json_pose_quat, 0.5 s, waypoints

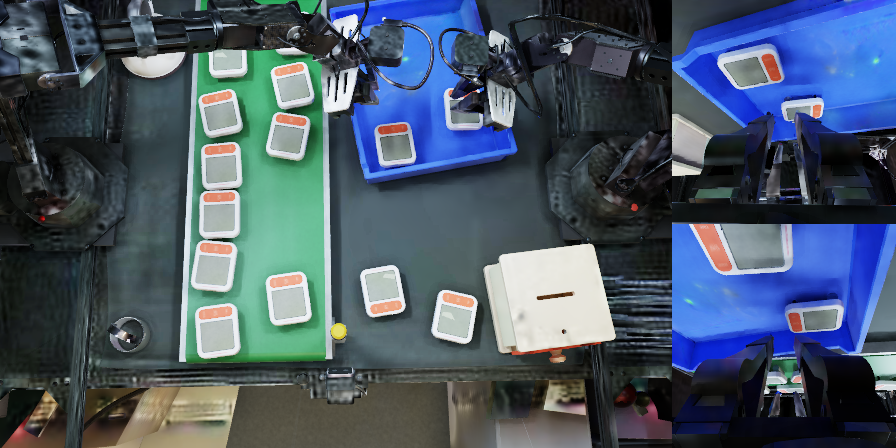R 121 -198 115, 3 58 -81, -100 8 2, 15. L 128 -60 133, -5 -58 -82, 99 -11 2, 15. Camera -304 11 989, 24 -1 -97, -2 -100 0
{"right": {"position": [0.121, -0.198, 0.115], "rotation": [0.220, -0.643, 0.702, 0.215], "gripper": 0.015}, "left": {"position": [0.128, -0.060, 0.133], "rotation": [0.209, 0.710, 0.635, -0.220], "gripper": 0.015}}

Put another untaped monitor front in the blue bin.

{"right": {"position": [0.088, -0.056, 0.118], "rotation": [0.246, -0.621, 0.715, 0.208]}, "left": {"position": [0.109, 0.098, 0.118], "rotation": [0.190, 0.730, 0.617, -0.224]}}
